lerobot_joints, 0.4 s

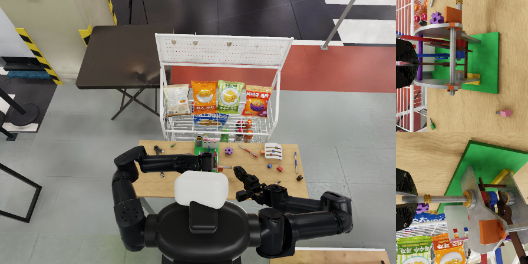R joints 135 -100 -77 -126 10 22 -26, 387 -205 76, 77 47 -43, 50 -3 87, 11. L joints -66 25 -81 -121 -54 -3 -99, 397 -33 198, 50 -3 -87, 5 100 0, 4. Camera -112 20 1347, 50 -1 -86, 0 -100 1
{"right_j1.pos": 134.9, "right_j2.pos": -100.3, "right_j3.pos": -77.2, "right_j4.pos": -125.8, "right_j5.pos": 9.9, "right_j6.pos": 21.8, "right_j7.pos": -25.8, "right_grip.pos": 12, "left_j1.pos": -65.6, "left_j2.pos": 24.6, "left_j3.pos": -81.2, "left_j4.pos": -121.5, "left_j5.pos": -53.9, "left_j6.pos": -3.5, "left_j7.pos": -99.2, "left_grip.pos": 4}

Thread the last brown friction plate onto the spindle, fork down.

{"right_j1.pos": 134.9, "right_j2.pos": -100.6, "right_j3.pos": -77.2, "right_j4.pos": -126.0, "right_j5.pos": 9.9, "right_j6.pos": 22.4, "right_j7.pos": -25.7, "right_grip.pos": 0, "left_j1.pos": -68.1, "left_j2.pos": 25.5, "left_j3.pos": -87.3, "left_j4.pos": -121.5, "left_j5.pos": -55.2, "left_j6.pos": 0.5, "left_j7.pos": -95.3, "left_grip.pos": 0}
